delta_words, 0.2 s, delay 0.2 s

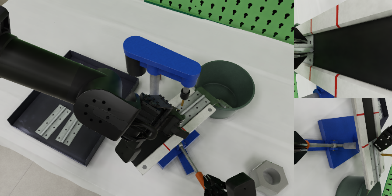R 167 666 135, -30 63 72, 92 -1 39, 0. L 87 594 298, 49 77 42, -65 0 76, 16. Camera 772, 0 86 52, 100 0 0

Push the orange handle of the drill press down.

R right 1 down 45 near 12 tipnear 1 L left 1 up 7 away 1 tipaway 0 open 1
